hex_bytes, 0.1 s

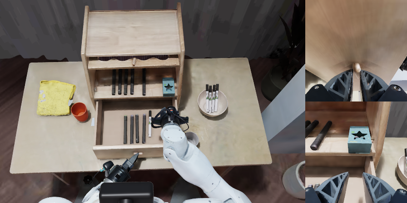R 88 1081 502, -5 56 83, 100 1 6, 21. L -41 1183 331, 61 11 79, 17 -99 1, 11. Camera 1272, 2 89 45, 100 -2 0

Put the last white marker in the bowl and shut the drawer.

77070A8687D9762819BFA800800800800800800FFF
